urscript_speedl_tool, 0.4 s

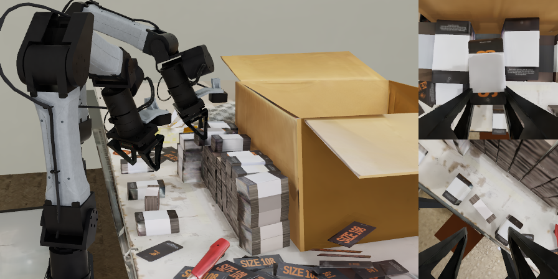R -145 373 1197, 25 91 32, 78 1 -62, 69. L -21 359 1409, 40 91 11, 25 1 -97, 46. Camera 508, 0 26 97, 100 0 0

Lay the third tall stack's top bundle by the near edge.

speedl(in_tool([0.000, 0.000, 0.000, 0.00, 0.00, 0.00]), a=5) # right
rq_move(73) # right
speedl(in_tool([0.040, 0.001, -0.086, 0.00, 0.01, 0.00]), a=5) # left
rq_move(184) # left
